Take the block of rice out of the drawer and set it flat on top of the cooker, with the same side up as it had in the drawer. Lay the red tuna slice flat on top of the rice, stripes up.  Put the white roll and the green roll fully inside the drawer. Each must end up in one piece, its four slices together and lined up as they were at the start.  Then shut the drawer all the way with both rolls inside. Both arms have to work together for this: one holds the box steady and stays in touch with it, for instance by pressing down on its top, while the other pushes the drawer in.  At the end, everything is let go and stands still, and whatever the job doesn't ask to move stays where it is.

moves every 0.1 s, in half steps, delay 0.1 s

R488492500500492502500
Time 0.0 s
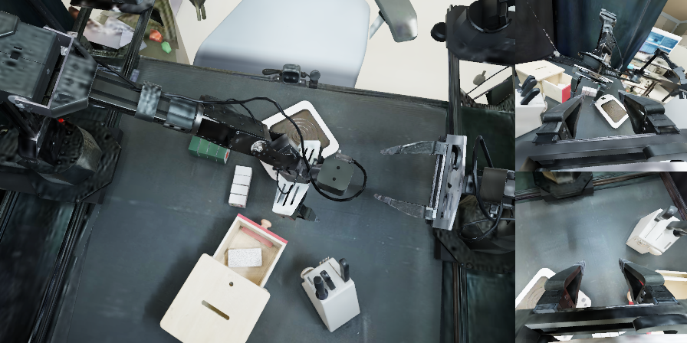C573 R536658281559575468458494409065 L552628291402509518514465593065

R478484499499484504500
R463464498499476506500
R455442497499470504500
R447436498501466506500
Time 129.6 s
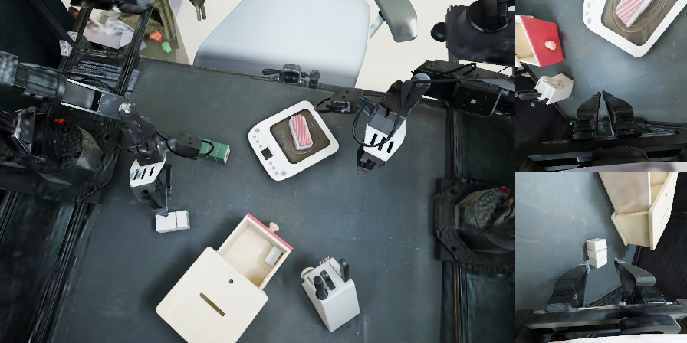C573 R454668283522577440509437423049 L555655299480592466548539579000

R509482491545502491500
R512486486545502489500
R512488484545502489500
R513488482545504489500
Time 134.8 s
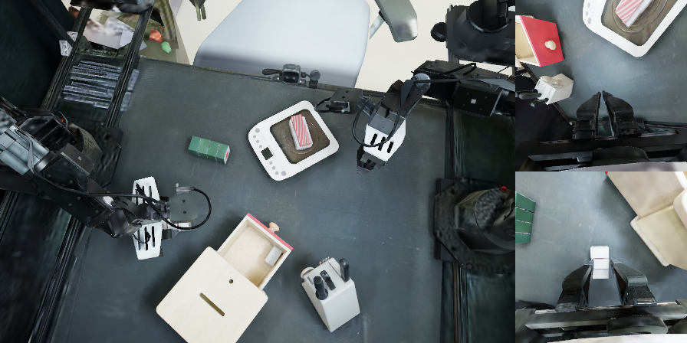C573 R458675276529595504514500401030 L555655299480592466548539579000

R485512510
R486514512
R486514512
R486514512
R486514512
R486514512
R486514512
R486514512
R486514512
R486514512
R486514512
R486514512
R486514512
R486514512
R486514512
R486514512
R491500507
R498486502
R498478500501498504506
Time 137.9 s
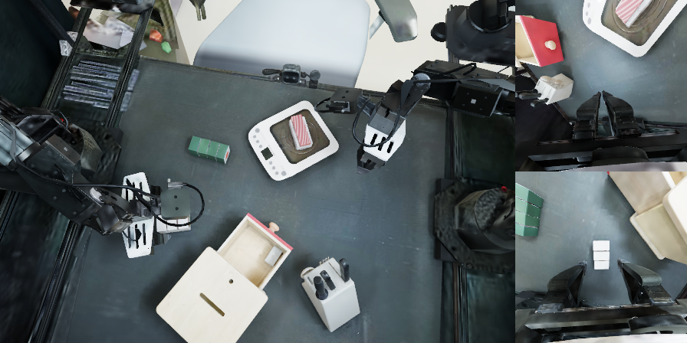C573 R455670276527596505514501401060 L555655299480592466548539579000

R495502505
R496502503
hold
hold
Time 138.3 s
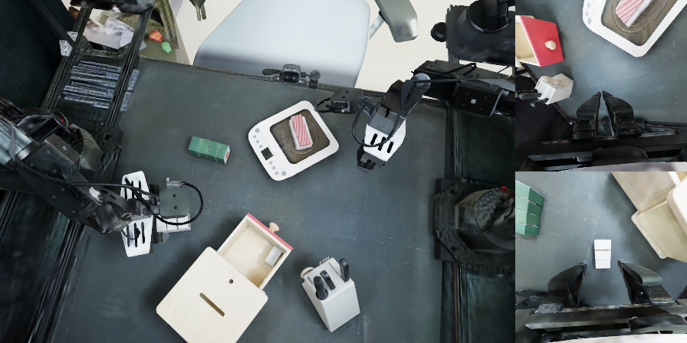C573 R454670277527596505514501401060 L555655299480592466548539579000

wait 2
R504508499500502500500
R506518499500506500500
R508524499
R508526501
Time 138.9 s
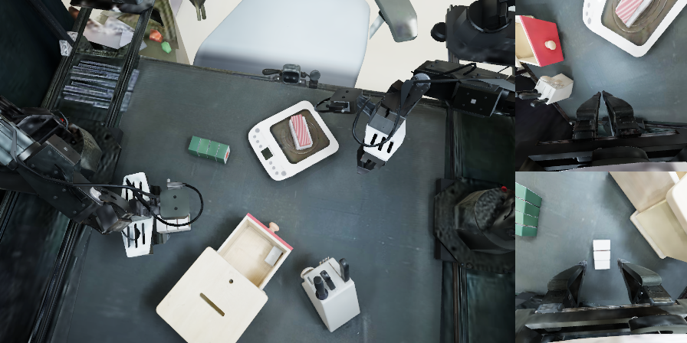C573 R455671276528596504513500401060 L555655299480592466548539579000

R507518503
R507516505
R505518505
R505516507
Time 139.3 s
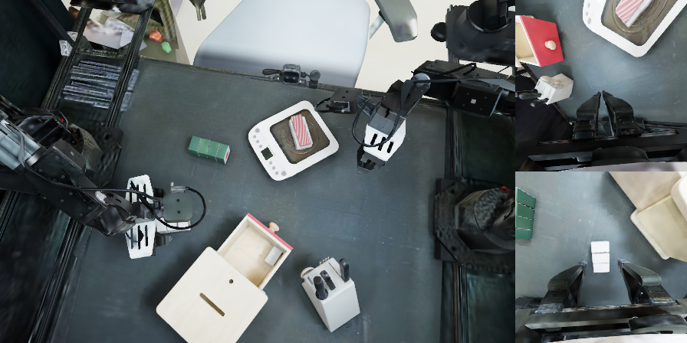C573 R455674276528596504511501401060 L555655299480592466548539579000

R507516505
R507518507
R505518505
R503512506
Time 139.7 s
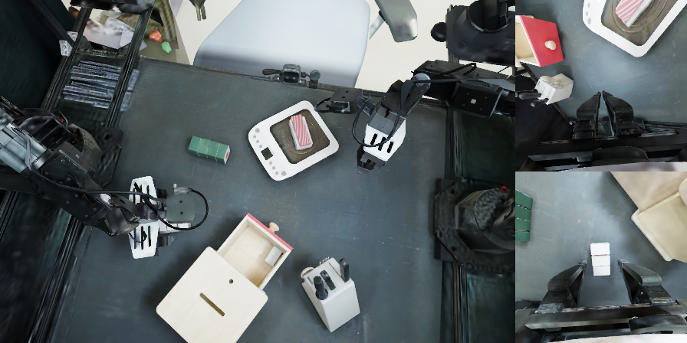C573 R456676276528596504510501401060 L555655299480592466548539579000

R503508506
R503506506
R501506506
R503504504
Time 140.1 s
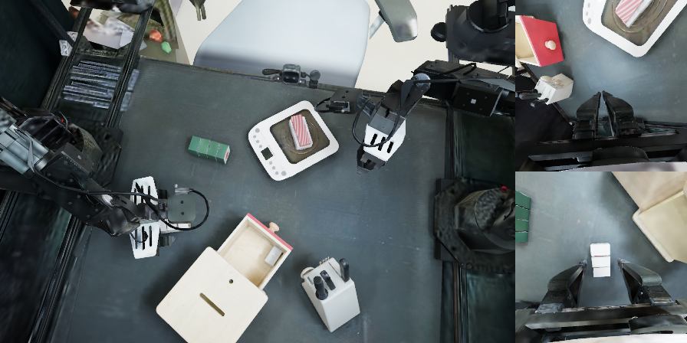C573 R456677276528596504510501401060 L555655299480592466548539579000

R503504504
hold
hold
hold
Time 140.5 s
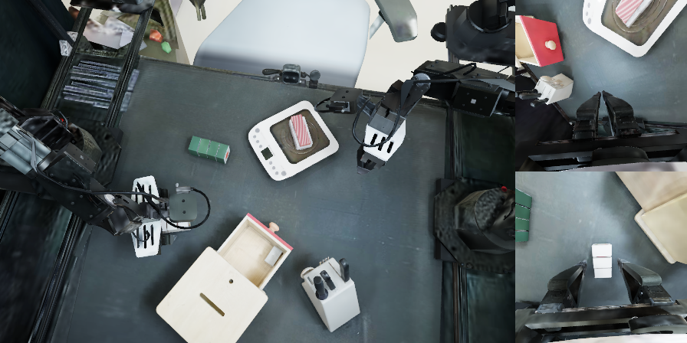C573 R456677277527596504511501401060 L555655299480592466548539579000

hold
R500500500500500500494
R500502500500500500494
R500504500500500500471
R500502500500500500474
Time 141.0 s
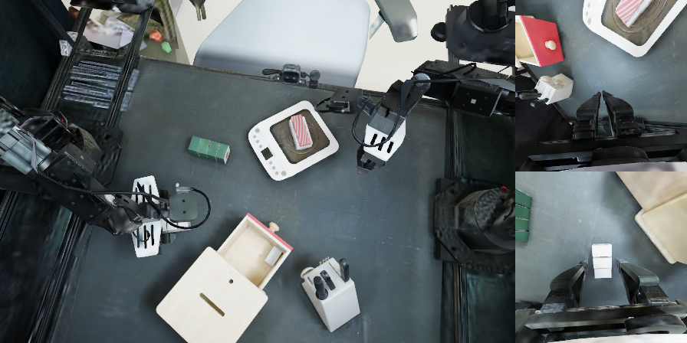C573 R456677276527596504511501401049 L555655299480592466548539579000

R500500500500500500485
R498500500500500500493
R498500500500500500493
R498500500500500500493
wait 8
R500478500
R502456500
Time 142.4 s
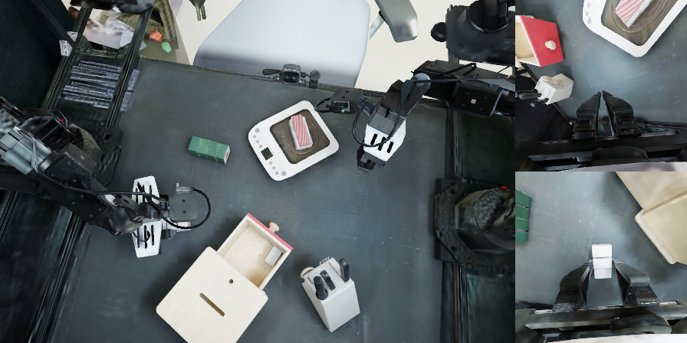C573 R456677277527596504512501401036 L555655299480592466548539579000

R507422495
R519398489
R530382485498508498490
R538378484498514498490
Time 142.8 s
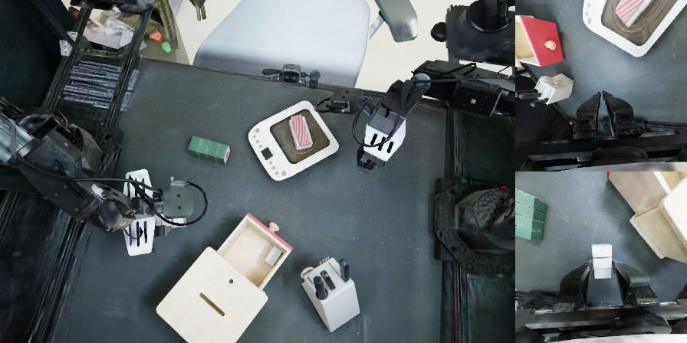C573 R456665277526596505511503401036 L555655299480592466548539579000

R548398483498524498490
R554420482498532498490
R556446481497538496490
R554462482498540498490
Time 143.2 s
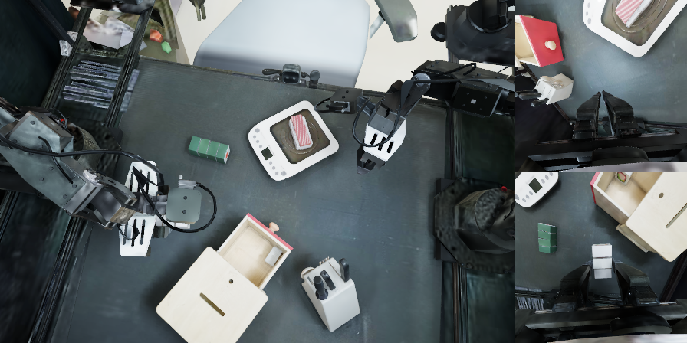C573 R463650275526596501493503400036 L555655299480592466548539579000

R554476482500540498490
R558480481500538498490
R563482478498538498490
R569482475497540496490
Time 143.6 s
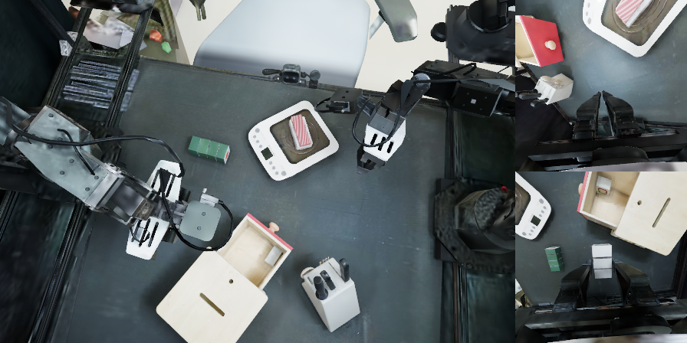C573 R470647272525597495468504405036 L555655299480592466548539579000

R580488470497536496490
R586492465497532496490
R576494468497524496490
R572496469497518496490
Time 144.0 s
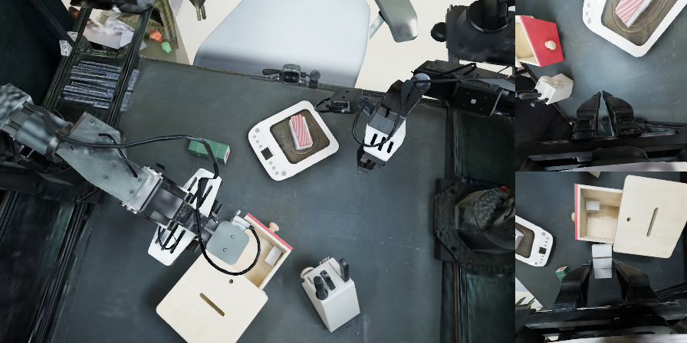C573 R482648268523597491447504415036 L555655299480592466548539579000

R568496469495514497490
R562496470495512497490
R553496476495508497490
R544490481497506496490
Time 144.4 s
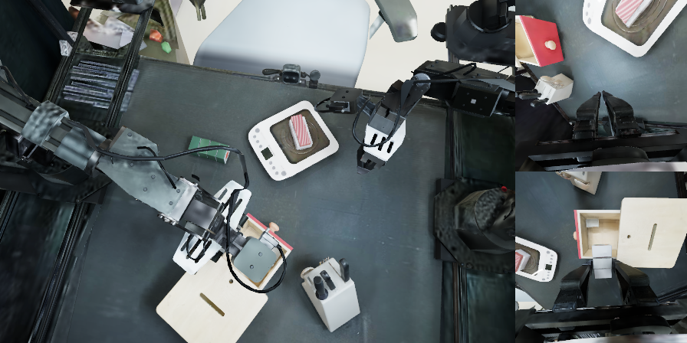C573 R491650264522597488440504420036 L555655299480592466548539579000

R538490484497504496490
R534490487497504496490
R530490487495504497490
R528488488495504497490
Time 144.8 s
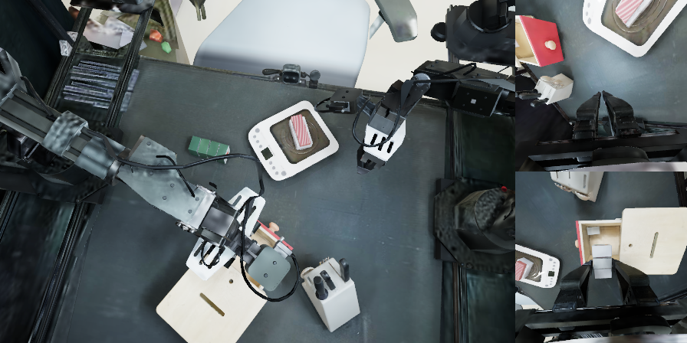C573 R495651262521597488438504422036 L555655299480592466548539579000

R528486488495504497490
R526486488497504496490
R527486490497504494490
R521484491497502494490
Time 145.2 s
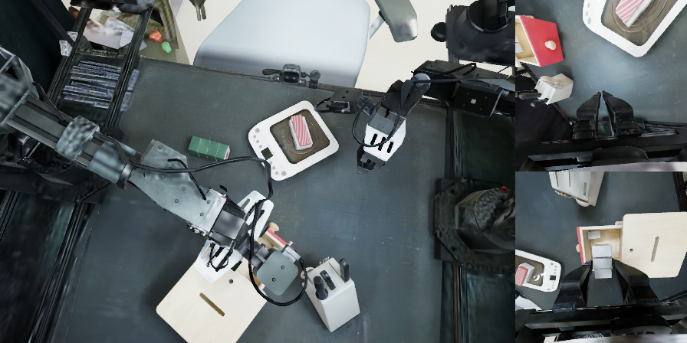C573 R498652260520597487436503423036 L555655299480592466548539579000

R517486493495502495490
R515482494495500495490
R515482494
R513482494
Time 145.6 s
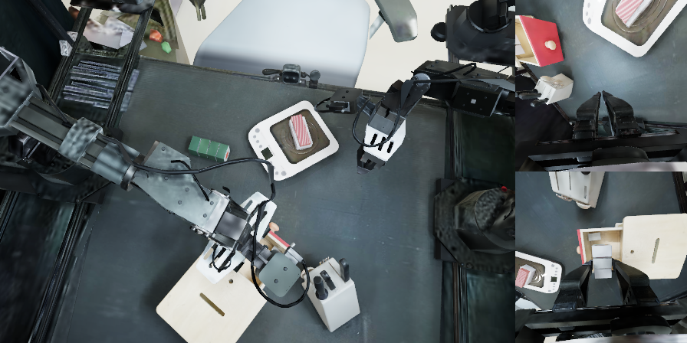C573 R499652260521597487435504424036 L555655299480592466548539579000

R514482496
R510486497
R506492499
R504494499
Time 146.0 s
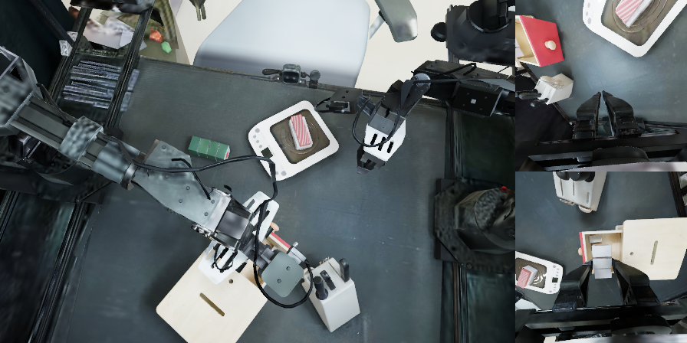C573 R500650260522597486436503423036 L555655299480592466548539579000

R502496498
R502496500
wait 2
R500510500
R500522500502500498490
R494536503504498499490
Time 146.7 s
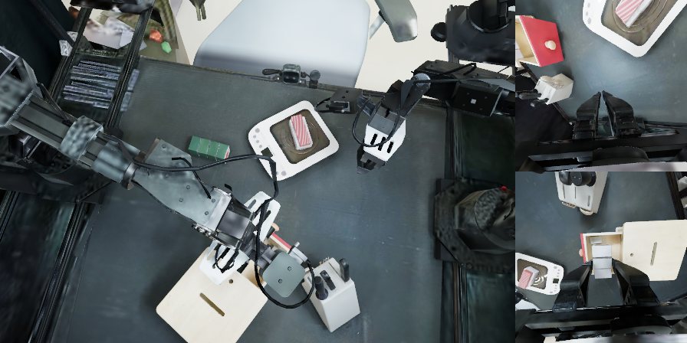C573 R501650259523596485436504423036 L555655299480592466548539579000

R488544504
R486548504504498501490
R486548504
R486536502
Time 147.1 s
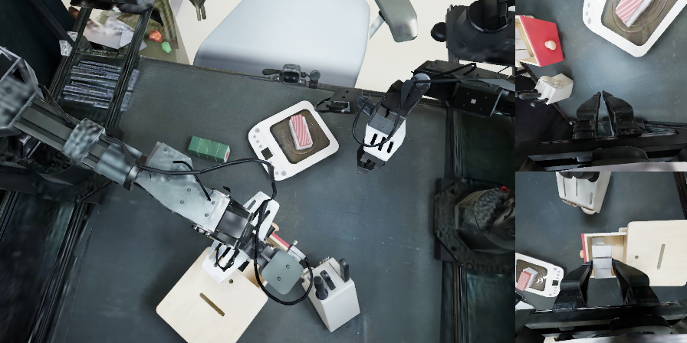C573 R502654260526596486437506423036 L555655299480592466548539579000

R486536500505500503490
R484536500507500503490
R484538500507500503490
R484536498505502503490
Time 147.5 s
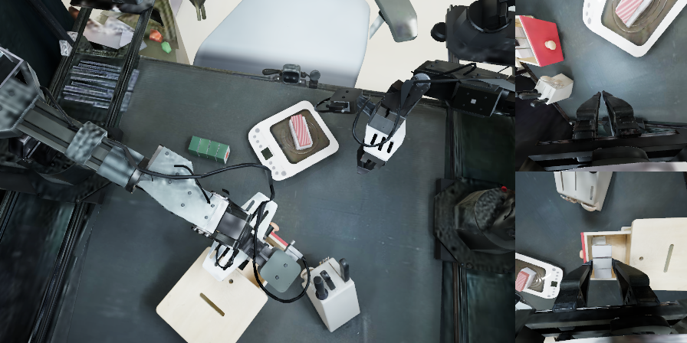C573 R502657261527595488437508423036 L555655299480592466548539579000

R484536500
R484534500
R484532500505500503490
R486526502
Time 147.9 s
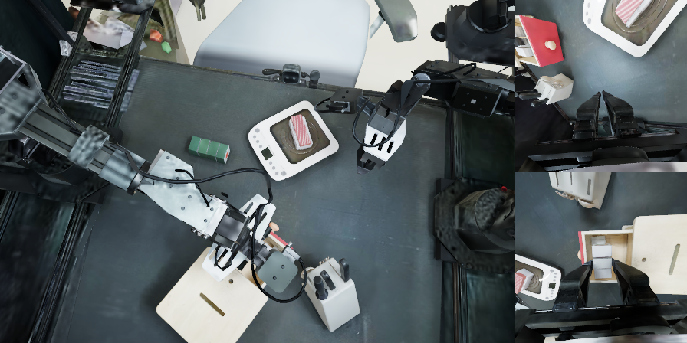C573 R501660261528595488437509423036 L555655299480592466548539579000

R486520500
R486522498503502506490
R486520498503500506490
R486520498503500506490
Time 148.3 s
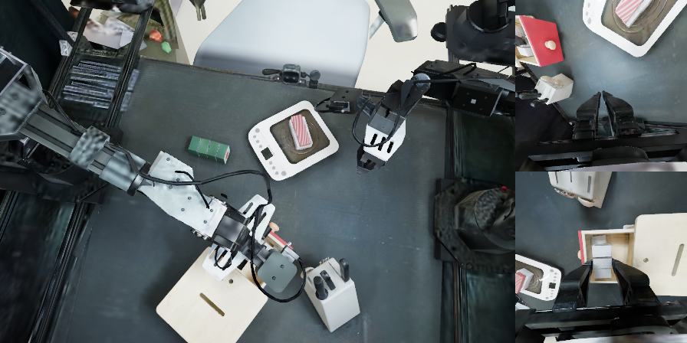C573 R501661261528595489437509423036 L555655299480592466548539579000

R488514498
R492508499
R496506501
hold
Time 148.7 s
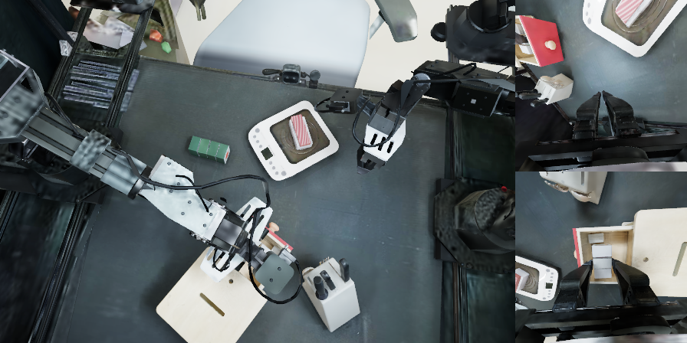C573 R500663261526596490437509423036 L555655299480592466548539579000

hold
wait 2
R498504500
R496510503502502498490
R498514502
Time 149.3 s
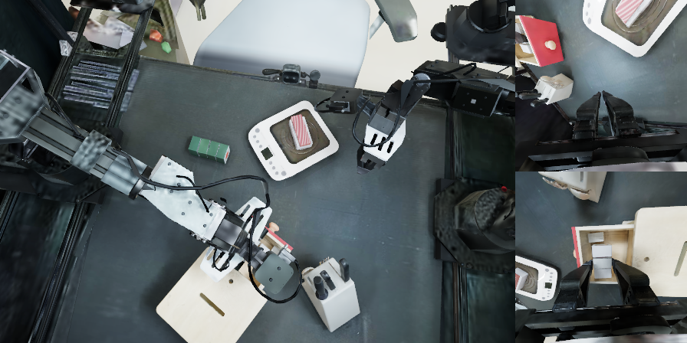C573 R499664261526596490437509423036 L555655299480592466548539579000

R500514500501502496490
R502516500504500497490
R502518500
R502518498
